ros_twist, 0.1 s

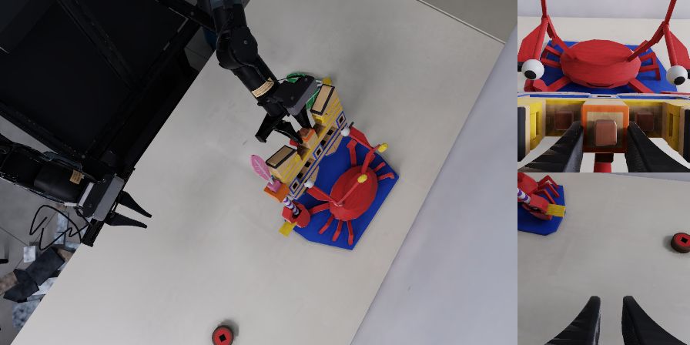R 223 -267 227, 79 11 -60, 15 -99 3, 15. L 390 69 198, 76 -7 -64, -4 -100 6, 31. Camera 453 -195 964, -12 18 -98, 84 55 0

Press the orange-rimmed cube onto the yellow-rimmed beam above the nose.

right_twist: {linear: {x: 0.000, y: 0.000, z: 0.000}, angular: {x: 0.00, y: 0.00, z: 0.00}}
right_gripper: {position: 0.016}
left_twist: {linear: {x: 0.000, y: 0.000, z: 0.000}, angular: {x: 0.00, y: 0.00, z: 0.00}}
left_gripper: {position: 0.000}
